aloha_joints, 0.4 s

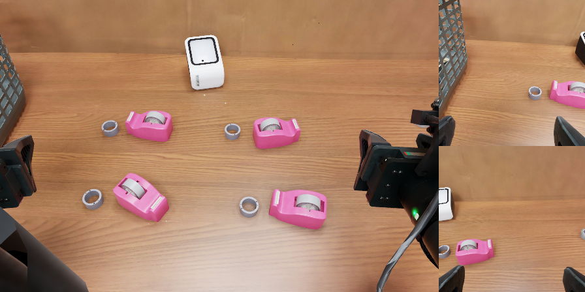R joints 4 18 25 -24 4 4, 239 -248 236, 97 -2 -26, -3 -100 -3, 69. L joints 8 17 19 -19 0 0, 240 276 209, 95 11 -28, 11 -99 0, 70. Camera -22 -31 545, 63 1 -78, 2 -100 0
[0.141, 0.290, 0.328, -0.334, 0.000, 0.000, 0.68, 0.066, 0.312, 0.429, -0.420, 0.069, 0.064, 0.66]

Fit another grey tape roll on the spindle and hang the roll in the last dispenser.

[0.145, 0.308, 0.353, -0.330, 0.010, 0.001, 0.68, 0.017, 0.290, 0.362, -0.370, 0.000, 0.019, 0.68]
